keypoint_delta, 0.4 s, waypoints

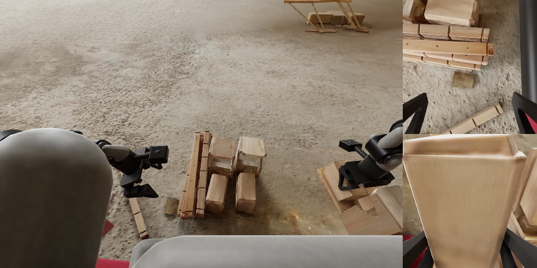R 459 546 313, -1 100 4, 99 0 12, 59. L -129 502 304, 53 85 2, 1 2 -100, 89. Base. Camera 740, 0 71 70, 100 0 0

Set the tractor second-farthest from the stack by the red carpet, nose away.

R498588495525501503482499496 L500500500500500500500500500
